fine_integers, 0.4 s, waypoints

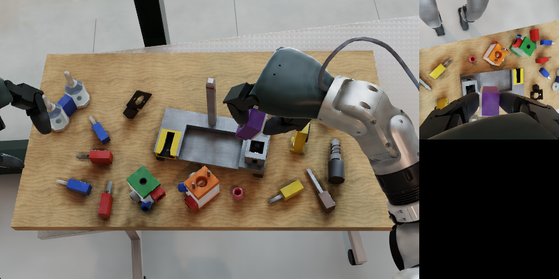R 309 -39 255, -8 37 -93, 24 91 34, 23, tips -26 64 123, -24 94 121, -53 37 50. L 281 258 253, -34 -59 -73, 92 -38 -12, 50, tips 22 51 121, 23 108 118, 49 35 46. Camera 1 3 803, 46 3 -89, 1 -100 -3
30949,-3852,25509,-3330,-29530,-5533,2255,-2559,6413,12261,-2392,9353,12071,-5252,3696,5019,28108,25826,25280,21847,15373,-9476,4954,2186,5079,12074,2334,10789,11833,4908,3468,4645

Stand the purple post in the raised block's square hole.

32619,-4754,21899,-2758,-28816,-747,0,-2562,6400,12262,-2396,9367,12074,-5252,3696,5019,28025,26115,24829,21801,15482,-9485,5604,2170,5142,12069,2314,10707,11825,4908,3468,4644
